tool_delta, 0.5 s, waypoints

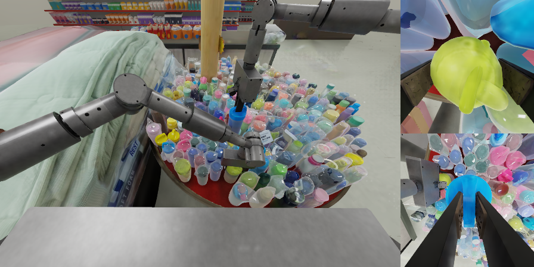R 158 353 451, 1 100 0, -6 0 100, 13. L 172 633 320, 1 99 14, 99 0 -12, 78. Base. Head 0 49. Camera 751, 0 75 66, 100 0 0

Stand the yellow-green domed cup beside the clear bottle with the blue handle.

R500500500500500500494 L505500472500501501500 B500500500 E500500
